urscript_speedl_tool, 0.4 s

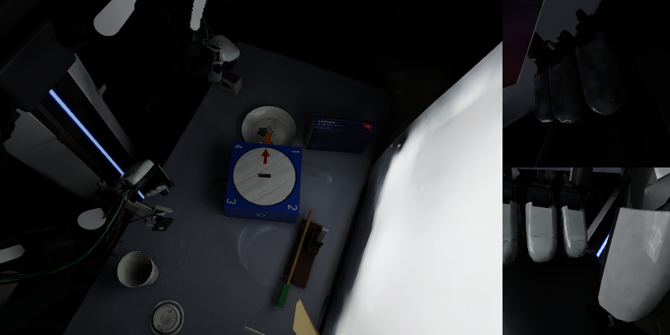R -228 806 269, -1 100 -9, -5 -9 -99, 35, tips 43 104 72, 47 43 77, 26 77 10, 41 75 -2, 54 74 -18. L -96 899 744, 33 92 -23, 57 0 82, 29, tips 39 -98 75, 40 -42 78, 23 -72 14, 36 -75 1, 53 -72 -12. Camera 948, 0 91 41, 100 0 0

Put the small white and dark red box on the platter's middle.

speedl(in_tool([0.000, 0.000, 0.000, 0.00, 0.00, 0.00]), a=5) # right
rq_move(147) # right
set_thumb([0.000, 0.000, 0.000]) # right
set_index([0.000, 0.000, 0.000]) # right
set_middle([0.000, 0.000, 0.000]) # right
set_ring([0.000, 0.000, 0.000]) # right
set_little([0.000, 0.000, 0.000]) # right
speedl(in_tool([-0.112, -0.046, -0.056, 0.17, -0.02, 0.23]), a=5) # left
rq_move(255) # left
set_thumb([0.000, 0.000, 0.000]) # left
set_index([0.000, 0.000, 0.000]) # left
set_middle([0.000, 0.000, 0.000]) # left
set_ring([0.000, 0.000, 0.000]) # left
set_little([0.000, 0.000, 0.000]) # left
